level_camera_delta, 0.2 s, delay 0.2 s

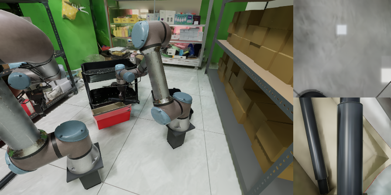R -210 643 991, 0 100 0, 16 0 99, 28. L -637 514 643, 1 100 0, 44 0 -90, 87. Camera 835, 0 53 85, 100 0 0

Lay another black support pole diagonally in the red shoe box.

R378517440500476499472 L500500500500500500501
